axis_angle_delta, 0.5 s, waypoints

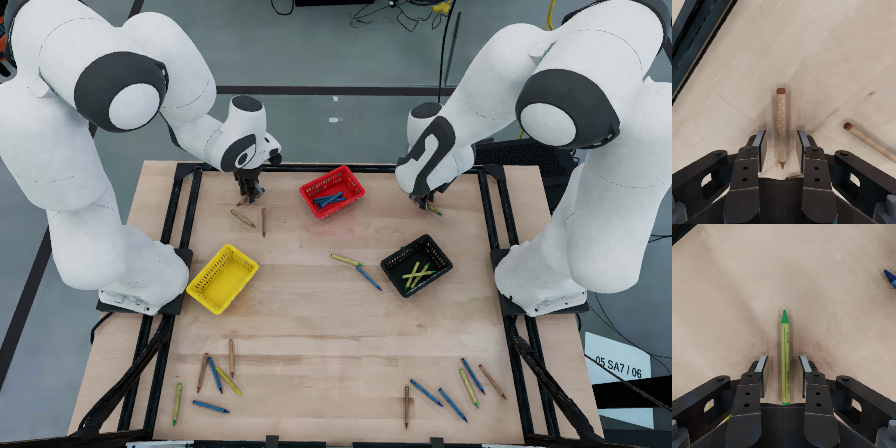R 244 -249 23, -16 -19 -97, -75 66 0, 27. L 265 272 23, -16 19 -97, -76 -64 0, 28. Camera -312 4 1016, 44 1 -90, 1 -100 -1

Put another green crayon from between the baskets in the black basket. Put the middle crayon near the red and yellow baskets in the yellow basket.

right position: 0.0 0.0 0.2; rotation: 0.81 0.58 -0.05 0.4; gripper: 0.0
left position: -0.1 0.0 0.2; rotation: -0.83 -0.29 0.47 0.1; gripper: 0.0
